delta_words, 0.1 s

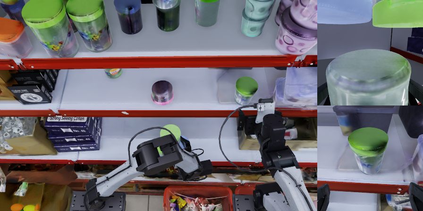R 291 915 523, -4 38 92, 100 0 4, 97. L -10 1164 526, -35 20 91, -93 3 -37, 78. Camera 1339, -5 85 52, 100 6 0

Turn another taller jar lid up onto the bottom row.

R right 0 tipaway 0 open 1 L left 7 down 19 away 7 tipaway 2 tipleft 4 close 7
